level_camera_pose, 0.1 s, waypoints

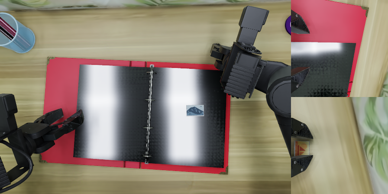R 209 704 178, 10 90 43, 97 0 -24, 36. L -239 666 -8, 36 83 42, 92 -38 -5, 70. Camera 720, -4 100 6, 100 4 0
R552676294510590543597500476036 L440666248536583542592462495070

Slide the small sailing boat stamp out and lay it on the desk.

R555676296507590543599500483035
